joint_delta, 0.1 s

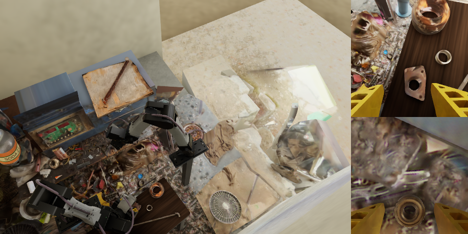R joints 54 109 50 -1 19 23, 276 -13 23, 54 20 -82, 43 -90 6, 58. L joints -137 87 23 -12 -37 -66, -88 88 21, 28 -57 -77, -91 -41 -3, 56. Camera -398 6 1256, 44 -26 -86, -50 -86 0

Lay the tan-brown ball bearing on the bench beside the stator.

R500505496507500498501 L497472521449495466501
